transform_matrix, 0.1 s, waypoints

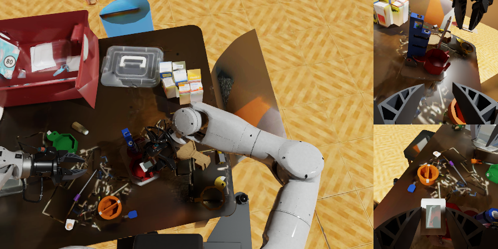R 333 104 205, -34 60 -73, 82 57 8, 33. L 322 332 203, 16 -78 -61, -86 -41 29, 50. Camera 69 -40 1194, 38 2 -92, 1 -100 -1
right matrix: -0.461 0.820 -0.340 0.333 0.569 0.567 0.596 0.104 0.681 0.081 -0.727 0.205; gripper: 0.033
left matrix: 0.477 -0.863 0.164 0.322 -0.477 -0.412 -0.777 0.332 0.738 0.292 -0.608 0.203; gripper: 0.050

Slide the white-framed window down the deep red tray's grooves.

right matrix: -0.311 0.908 -0.280 0.346 0.556 0.413 0.721 0.135 0.771 0.069 -0.633 0.215; gripper: 0.000
left matrix: 0.478 -0.862 0.167 0.322 -0.475 -0.414 -0.776 0.332 0.739 0.291 -0.608 0.203
